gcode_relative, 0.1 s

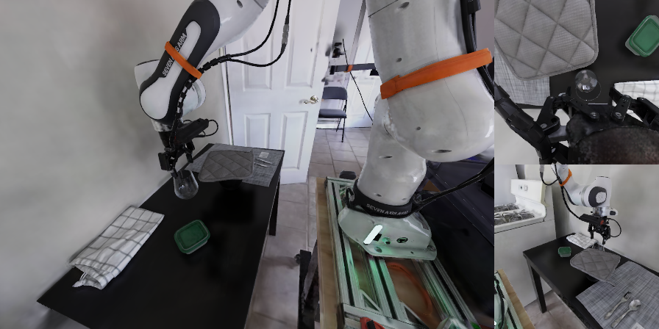R 613 -12 131, -1 -1 -100, 2 100 -1, 87. Camera 213 416 481, 28 -80 -54, -95 -30 -4

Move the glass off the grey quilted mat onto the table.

G4 P0
